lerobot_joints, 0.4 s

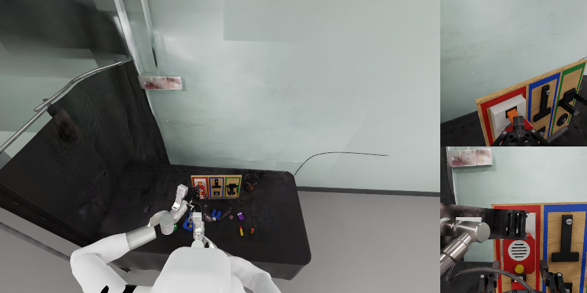R joints 27 1 -72 -67 14 -19 -63, 506 81 162, 98 9 20, 9 -100 0, 59. L joints -45 53 74 -111 -59 -2 32, 527 90 230, 90 -41 -15, -41 -91 -1, 0. Camera -41 -64 1186, 67 5 -74, 8 -100 1
{"right_j1.pos": 27.4, "right_j2.pos": 0.8, "right_j3.pos": -72.2, "right_j4.pos": -67.2, "right_j5.pos": 14.2, "right_j6.pos": -19.5, "right_j7.pos": -62.5, "right_grip.pos": 84, "left_j1.pos": -45.4, "left_j2.pos": 52.9, "left_j3.pos": 73.5, "left_j4.pos": -111.4, "left_j5.pos": -59.3, "left_j6.pos": -1.8, "left_j7.pos": 31.7, "left_grip.pos": 0}

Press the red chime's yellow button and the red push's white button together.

{"right_j1.pos": 27.4, "right_j2.pos": 0.8, "right_j3.pos": -72.2, "right_j4.pos": -67.2, "right_j5.pos": 14.2, "right_j6.pos": -19.5, "right_j7.pos": -62.5, "right_grip.pos": 85, "left_j1.pos": -44.6, "left_j2.pos": 55.1, "left_j3.pos": 73.6, "left_j4.pos": -114.2, "left_j5.pos": -59.4, "left_j6.pos": -2.0, "left_j7.pos": 32.4, "left_grip.pos": 0}
